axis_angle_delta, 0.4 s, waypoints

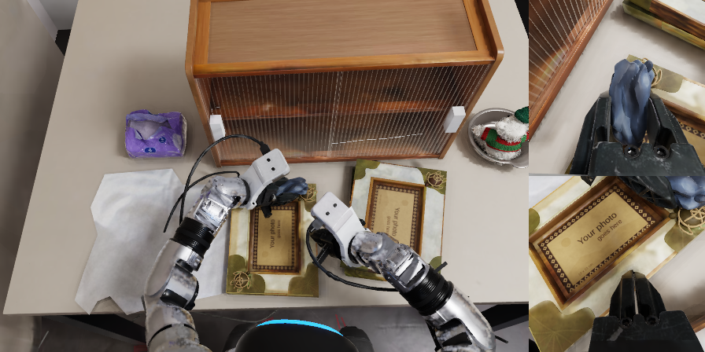R 290 -9 39, 37 61 -70, 85 -52 0, 0. L 380 42 40, 38 -71 -60, -88 -48 1, 28. Camera 2 5 860, 44 10 -89, 11 -99 -6

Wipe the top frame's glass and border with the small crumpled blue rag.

right position: -0.4 0.0 -0.4; rotation: -0.19 0.95 0.26 1.7
left position: 0.0 -3.5 0.3; rotation: 0.51 -0.14 -0.85 0.1; gripper: 0.0
